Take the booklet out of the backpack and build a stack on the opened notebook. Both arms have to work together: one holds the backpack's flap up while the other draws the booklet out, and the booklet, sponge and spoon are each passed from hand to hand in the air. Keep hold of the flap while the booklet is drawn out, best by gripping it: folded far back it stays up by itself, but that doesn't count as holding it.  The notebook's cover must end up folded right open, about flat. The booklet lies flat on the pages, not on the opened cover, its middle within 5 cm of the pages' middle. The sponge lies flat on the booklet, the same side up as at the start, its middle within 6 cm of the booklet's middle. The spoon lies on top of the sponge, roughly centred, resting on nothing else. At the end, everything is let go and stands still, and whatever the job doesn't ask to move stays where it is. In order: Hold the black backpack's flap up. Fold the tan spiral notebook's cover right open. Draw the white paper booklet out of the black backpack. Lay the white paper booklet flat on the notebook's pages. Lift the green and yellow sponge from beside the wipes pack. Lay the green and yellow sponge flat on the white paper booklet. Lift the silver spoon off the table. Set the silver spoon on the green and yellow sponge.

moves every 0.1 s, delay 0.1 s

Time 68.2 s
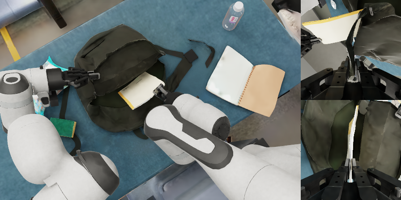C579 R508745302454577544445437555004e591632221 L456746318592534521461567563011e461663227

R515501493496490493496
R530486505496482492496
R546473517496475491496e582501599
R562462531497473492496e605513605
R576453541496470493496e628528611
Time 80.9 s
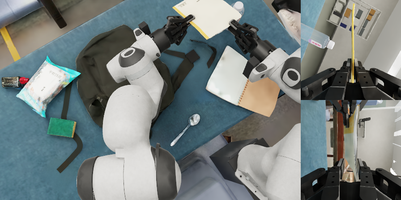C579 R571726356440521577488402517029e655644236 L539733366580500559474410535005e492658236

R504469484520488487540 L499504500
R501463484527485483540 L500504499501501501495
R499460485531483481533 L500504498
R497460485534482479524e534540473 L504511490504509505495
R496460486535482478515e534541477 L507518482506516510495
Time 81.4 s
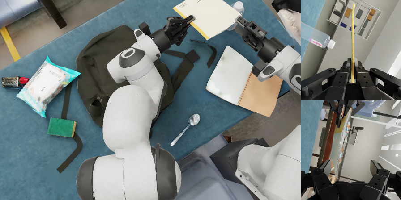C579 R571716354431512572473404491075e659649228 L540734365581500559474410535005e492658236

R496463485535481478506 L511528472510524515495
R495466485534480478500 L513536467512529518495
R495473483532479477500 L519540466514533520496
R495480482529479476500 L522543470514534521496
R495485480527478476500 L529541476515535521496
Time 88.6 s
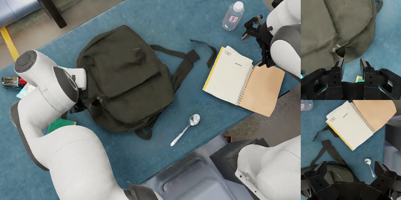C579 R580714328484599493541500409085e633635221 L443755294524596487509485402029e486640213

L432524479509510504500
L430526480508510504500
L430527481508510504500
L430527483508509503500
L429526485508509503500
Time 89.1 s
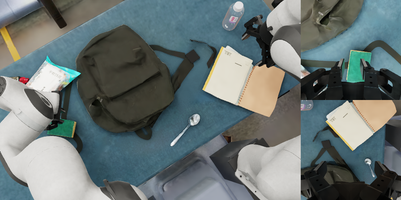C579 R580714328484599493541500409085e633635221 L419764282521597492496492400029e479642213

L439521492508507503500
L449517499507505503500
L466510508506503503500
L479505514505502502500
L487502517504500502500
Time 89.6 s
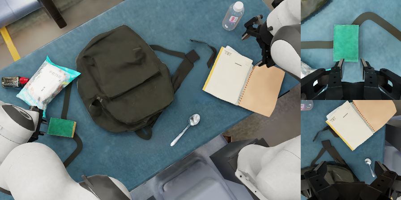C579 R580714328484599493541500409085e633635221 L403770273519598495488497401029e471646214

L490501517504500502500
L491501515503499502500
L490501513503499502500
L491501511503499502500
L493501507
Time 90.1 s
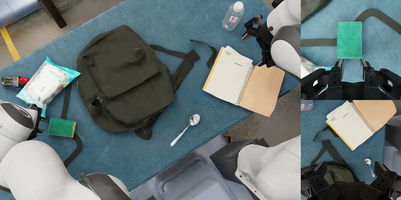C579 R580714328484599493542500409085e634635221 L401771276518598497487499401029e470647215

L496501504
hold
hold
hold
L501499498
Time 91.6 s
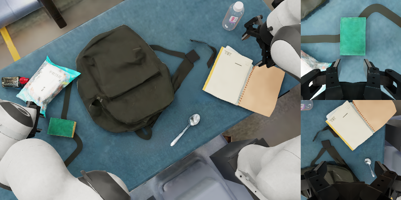C579 R580714328484599493542500409085e634635221 L400772278517598498487500401045e470648217

L518539497500502500536
L521545497500501500528
L521545497500501500520
L520542498500500500512
L516532499
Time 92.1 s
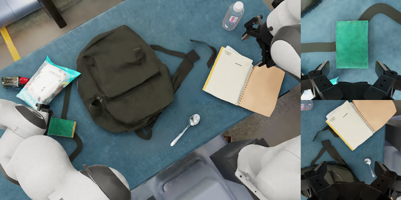C579 R580714328484599493542500409085e634635221 L405784277517598497486500401083e469650219

L512523499
L507513500
L504506501
L503503501
L503502501
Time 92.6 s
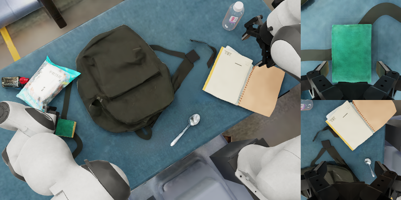C579 R580714328484598493541500409085e634635221 L408791276517598497486500401085e469653222

L503502501
L503502501
L503501500
hold
hold
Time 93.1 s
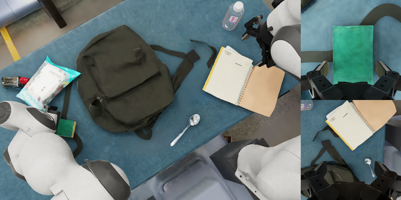C579 R580714328484598493541500409085e634635221 L409792277517599497485500401085e469653222

hold
hold
hold
hold
hold
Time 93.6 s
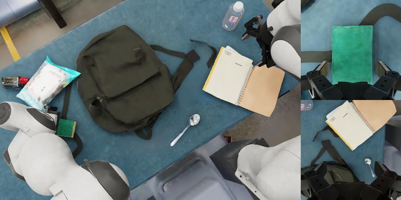C579 R580714328484598493541500409085e634635221 L409792276517598498486500401085e468653222

hold
L500499501500501500460
L500499501500501500460
L500499500500500500460
L499499500500500500460
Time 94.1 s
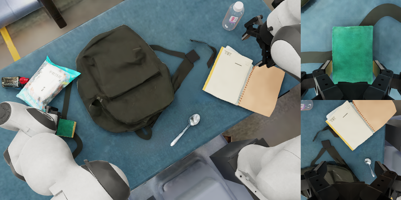C579 R580714328484598493541500409085e634635221 L409792276517598498485500401068e468653222

L499499500500500500460
L500499500499500500460
L500500500499500500460
L500500500499500500460
L500500500499500500460
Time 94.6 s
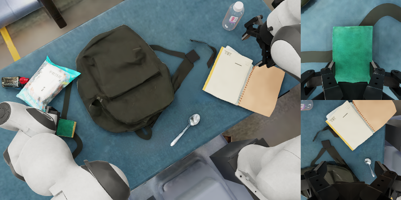C579 R580714328484598493541500409085e634635221 L409792277517599498485500401054e468653222

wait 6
L500496500
L500493500
L501479500
L502465500
L511447502500497499490
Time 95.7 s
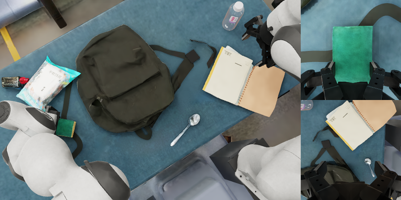C579 R580714328484598493541500409085e634635221 L409790277517599497484500401054e469651220

L520435503500494499490
L536426505500491500490
L551423505500489500490
L566429505499487500490
L575437505500486500490
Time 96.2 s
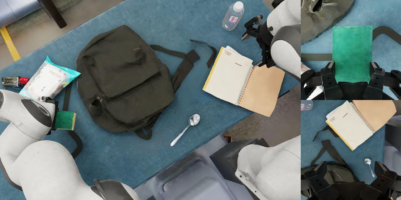C579 R580714328484598493541500409085e634635221 L417767282517599499492500400054e477642211

L584453506500485500490
L590465507500484499490
L594475508499484499490
L594479509499484500490
R498500499499500501500 L593480511500484500490
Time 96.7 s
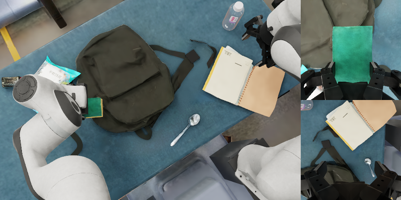C579 R580714328484598493541500409085e634635221 L447750289518598501510499400054e490632197

R496501499 L590479512501484501490
R485504495497500506500 L588479514502484501490
R474507491495500510500 L587479515502483501490
R462510487493500516500 L586482515502485501490
R455512485492500519500 L587485516502486501490
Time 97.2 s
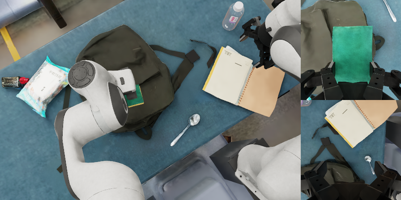C579 R577715326480598491541500409085e634635222 L482741297518598503527498404054e498629190

R452513484491499520500 L587490516502488501490
R452513484491499520500 L587494517502490501490
R452513484491499520500 L582496519502492500490
R452513485491500520500 L576497522502494500490
R452515486491500519500 L556499523502495500490
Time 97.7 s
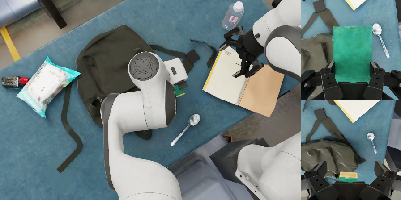C579 R561720320458589481541500409085e638636226 L517737302516599505538498407054e503629188

R453516487492500518500 L539503523501496500490
R456523489494500514500 L519506519501497500490
R459530490496500510500 L506507516
R464534491498500506500 L501506513
R467535492499500503500 L500505511
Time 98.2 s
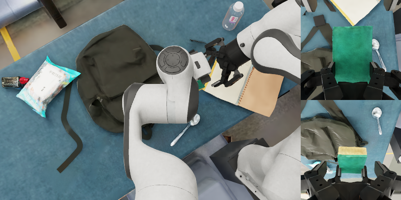C579 R546727313443578474541500409085e639635233 L529736305516599506540499408054e505630192

R475529495 L500504510
R482521499 L500504508
R489512503 L499503505
R493506505 L499502503
R495502506
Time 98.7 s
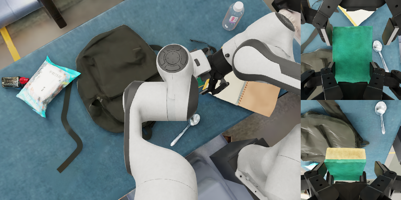C579 R539736310443577473542500409085e635633239 L529737308516598507541500409054e505630194

R495501506
R495501505
R495501505
R496501504
R497501504 L500499498
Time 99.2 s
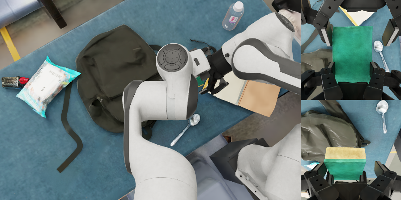C579 R538736310441577474541500409085e635633240 L529737308516598507541500409054e505630194

R498500504 L500499498
R499499503 L500499498
R499499502 L500499498
L500499498
L500499498
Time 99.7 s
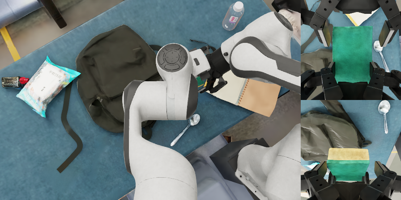C579 R537736311441577474541500409085e633632241 L529737308516598507541500409054e505630194

L500499498
L500499498
R501499499499500500460 L500499498
R501499499499500500460 L500499498
R501499499499499500460 L500499498
R500499499499499500460
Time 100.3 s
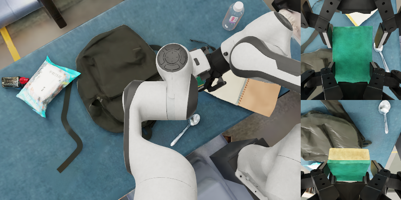C579 R537736312441577474541501409067e633632241 L529737308516598507541500409054e505630194

R500500498499499500460
R500501496499499500460
R500501496499499500460
R500501496499499500460
R500501496
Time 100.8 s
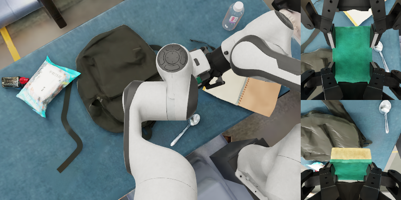C579 R537736312441576474541501409053e633632241 L529737308516598507541500409054e505630194

R500501497
R500501497
R500501498
R500501498
R500501498
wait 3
L501499502
L501499502
L501499502
L501499502
L501499502
L501499502
L500499502
L500499502
L501499502500500500531
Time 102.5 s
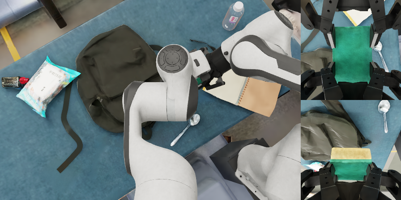C579 R537736311441576473541500409053e633632241 L529737307516599507541500409054e505630193

L501499502500500500531
L501499502500500500531
L500500501500500500523
R501499505 L498503500500499500515
R502497507 L497505498499499500507
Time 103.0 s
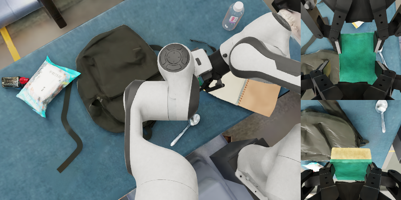C579 R537737309442576471543499410053e633632241 L530735308516598508541501409082e505630193

R501496509 L497506497
R501496509 L498506496
R501496509 L499506496
R502496508 L500506496
R502498506 L500505497
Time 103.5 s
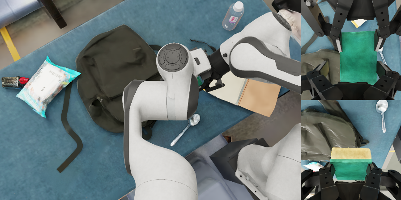C579 R537736310442576472542499409053e633632241 L529736308516598508541501409085e505630193

R501499504 L500504498
hold
L500497501
L499493501
R502501500 L494481497
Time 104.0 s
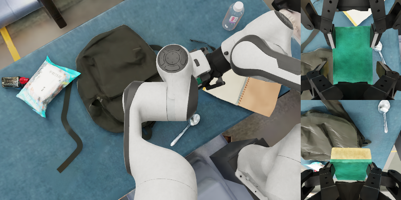C579 R537736311441576473541500409053e633632241 L529737307516598507541500409085e505630193

R503502500 L490469494500499500500
R517506507 L483469477500495500500
R531511512 L477473461500491500500
R551524520 L483497441500486500500
R564535523 L491520424499482500500
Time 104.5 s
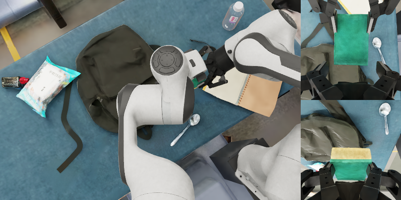C579 R541737314440576475540501408053e633632241 L525731304515599508545500411085e505629187

R572546524499498498490 L502539416500480499500
R575553525498497498490 L508550414501479499500
R575557526498496497490 L511553417502479500500
R574558528498496496490 L511553420503480500500
R565560528498496496490 L509552437503483500500
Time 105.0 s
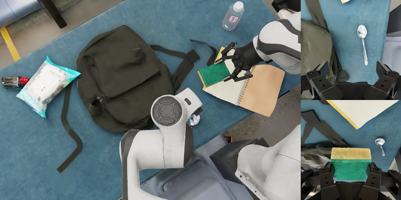C579 R568753324438575477538503408053e626631249 L525748277513599508564498423085e506628171

R558562528498496495490 L506551453503487500500
R541567522499494493490 L504542473503492500500
R529574515498493491490 L504534488502495500500
R520574504496493491490e409548577 L505521498502497499500
R511566497494494494490e437546563 L507512502
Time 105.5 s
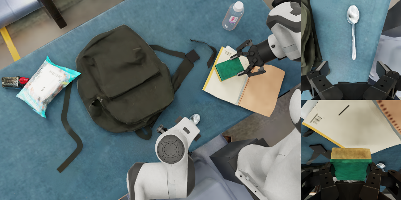C579 R584772333438575479538506407053e595634271 L525765262511599512572500431085e507628169

R504545497495496497490 L507506503
R500526501497498500490 L507502503
R497511503 L507500503
R496503503499499503490 L506500503
R496501503499500503490 L506500502
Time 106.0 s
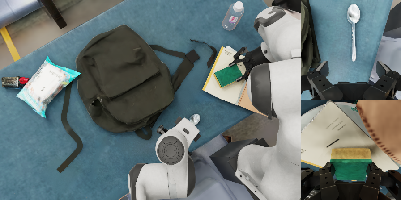C579 R587786332443578474541500409053e581644285 L526767262511599513573500432085e507628172

R496501502 L504500501
R495501501 L502500501
R495502500
R495502499
R497502499
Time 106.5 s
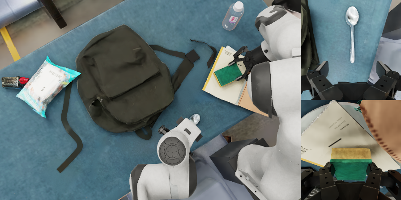C579 R587786332442577475541501409053e581644285 L527767262512598513573500432085e507628172

R498501499
hold
hold
hold
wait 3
R500500499500500500532 L503507503499500500460
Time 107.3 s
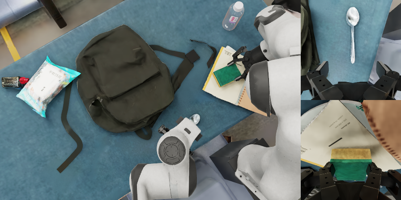C579 R586787332441576474541500409053e581645286 L527767263512598513573500432085e507628173

R500500499500500500532 L506514506499500500460
R501498500500500500532 L512528513499499500460
R502496500500500500525 L518541518500499500463
R504484501500500499516 L518550518499499500472
R506473502500500499506 L518556515499499500481
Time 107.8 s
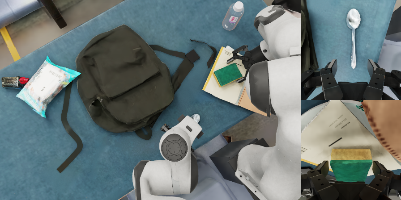C579 R586787332441576474541500409082e581644285 L529773266512598514573501432051e508629183

R504453501502500494500 L513552511498500500489
R499435500504500490500 L509546508
R492430495504501488500 L506533506
R481437493507503491500 L503519505
R469434488509504493500 L502510505
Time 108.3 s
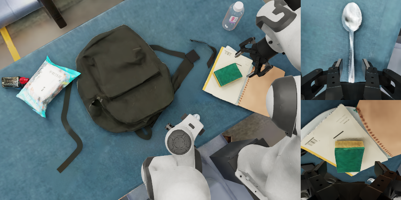C579 R593773334457586472545493411085e591636272 L533789267511599512574500433036e511635205

R462437490511504499500e636492410 L500503505
R459434496514504502500 L500500504
R471446502514505505500 L500498503
R486467499510505503500 L500498503
R495487496506504502500 L499498503
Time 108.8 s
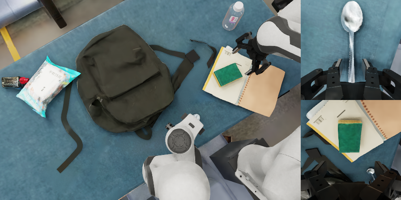C579 R584755332464591479544496410085e624630250 L533791268511599512574499433036e511636209

R499498495503503500500 L499498503
R499502496502502499500 L499499502
R499501498502502499500
R499500498
R498498499
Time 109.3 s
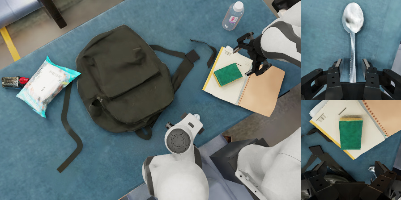C579 R584754331464591482542499409085e629631245 L533791269512599512574500432036e511636209

R499497499
R499498500
hold
hold
R502501501
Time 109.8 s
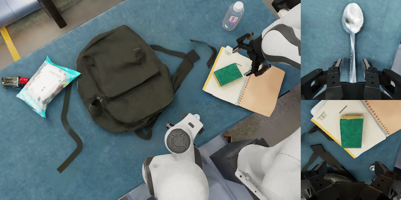C579 R583753331462591483541500409085e631631243 L533791269512599512574500432036e510636209

R502502500
R502502500
R502502500500500499460 L500500500500499500464
R502501501500500499460 L500500500500499500464
R501501501500500499460 L500499500500500500468
R501501501500500500464 L500499500500500500476
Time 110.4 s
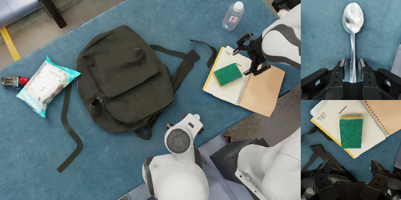C579 R583753331463591483541500409067e631631243 L533791269512599512574500432019e510636209

R501501501500500500474 L500499500500500500485
R501501501500500500484 L500500499500500500494
R501501501500500500493
hold
hold
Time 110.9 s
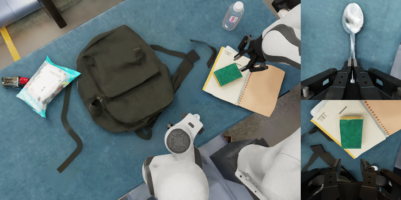C579 R583753331463591484541500409036e631631243 L533791269512598513574500432001e510636208

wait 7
L499495499
L499490499
R495498499 L499475502
R492497497499499502500 L500461505500502500499
R480493493498499504500 L502444518500508500499
R469490488497499507500 L505432531500513500499
R458486483495499510500 L505427548500518500499
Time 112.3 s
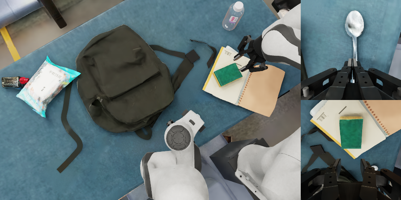C579 R582753331462591483541500409036e631631244 L533784272513598512570500429001e510634203

R452483479494499512500 L504427559500521500499
R449481476494499513500 L499439571499522501499
R449480474494500513500 L493452579499522501499
R449479473494500513500 L494468577498519502499
R450478472493500513500 L499481573497516502499
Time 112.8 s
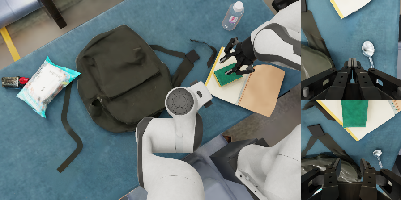C579 R568749326452585479541501409036e632632245 L535760295516598512552502414001e507631196

R453485473494500512500 L506494554496511502499
R456492474494500511500 L511501538496507502499
R462507477495500508500 L507503521497505502499
R467520481497500505500 L504501511498503502499
R474527485499500503500 L500498505498503502499
